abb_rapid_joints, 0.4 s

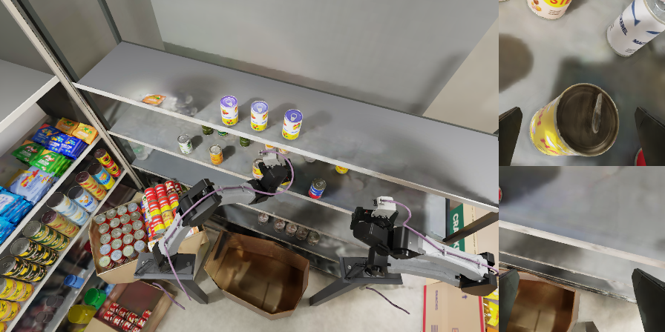R joints 71 28 33 -69 61 60, 156 -357 149, 90 -8 -43, -9 -100 0, 87. L joints -58 126 86 17 -36 -43, 386 -64 102, 90 -31 -32, -15 -88 45, 86. Camera -242 69 1100, 54 1 -84, 2 -100 0
T_ROB_R: MoveAbsJ [71.0,27.7,33.4,-68.8,60.9,59.8], vmax, fine, tool0;
T_ROB_R: g_MoveTo 87.0;
T_ROB_L: MoveAbsJ [-57.8,126.0,86.1,16.7,-36.4,-42.6], vmax, fine, tool0;
T_ROB_L: g_MoveTo 86.4;

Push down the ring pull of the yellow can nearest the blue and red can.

T_ROB_L: MoveAbsJ [-57.9,125.8,85.1,17.4,-36.2,-42.7], vmax, fine, tool0;
T_ROB_L: g_MoveTo 86.5;
